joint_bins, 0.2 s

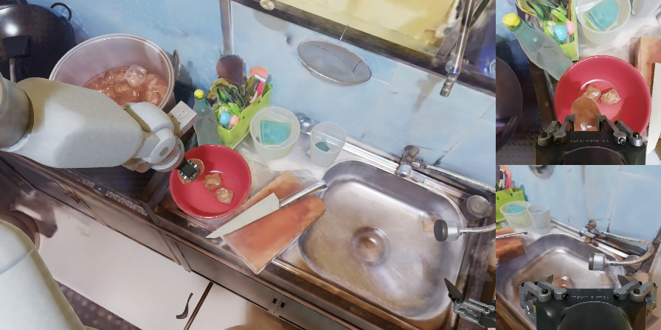R joints -122 73 72 135 20 -33 -39, 294 -341 186, 77 22 -60, 27 -96 0, 102. L joints 115 61 -36 -109 -123 17 -1, 468 252 156, 26 -10 -96, -58 -81 -7, 32. Camera 81 74 1007, 44 5 -90, 12 -99 0

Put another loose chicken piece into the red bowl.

128 128 128 128 128 128 128 255 140 131 123 131 128 127 123 65
